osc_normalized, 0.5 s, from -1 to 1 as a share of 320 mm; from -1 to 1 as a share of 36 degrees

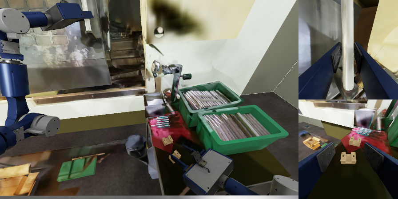R 370 -126 69, 71 56 -43, 61 -79 0, 62. L 784 270 492, 90 -42 -9, -37 -87 32, 25. Base. Head 0 41. Camera 115 -3 588, 75 0 -66, 0 -100 0

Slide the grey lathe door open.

[0.000, 0.000, 0.000, 0.000, 0.000, 0.000, -0.40, -0.015, 0.096, 0.000, 0.002, 0.002, 0.003, 0.61, 0.000, 0.000, 0.000, 0.000, 0.000]
